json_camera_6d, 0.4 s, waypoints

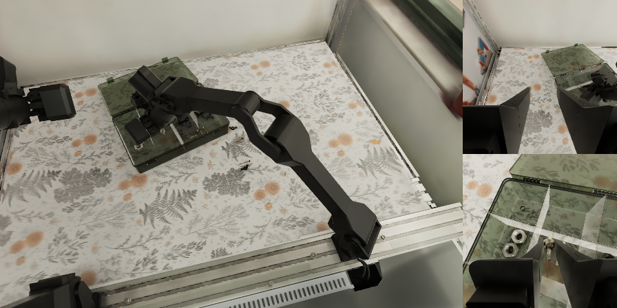R -227 -84 844, -46 18 87, 67 -57 47, 12. L -390 -97 578, -16 -25 95, 98 -17 12, 35. Camera 716, 0 -54 -84
{"right": {"position": [-0.227, -0.084, 0.844], "rotation": [-0.581, -0.801, -0.142, 0.673, -0.571, 0.471], "gripper": 0.012}, "left": {"position": [-0.390, -0.097, 0.578], "rotation": [-0.134, -0.952, -0.276, 0.978, -0.171, 0.116], "gripper": 0.035}}

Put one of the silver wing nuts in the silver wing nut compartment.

{"right": {"position": [-0.226, -0.083, 0.847], "rotation": [-0.581, -0.803, -0.132, 0.677, -0.567, 0.470], "gripper": 0.027}, "left": {"position": [-0.390, -0.097, 0.578], "rotation": [-0.133, -0.952, -0.275, 0.978, -0.171, 0.117], "gripper": 0.035}}
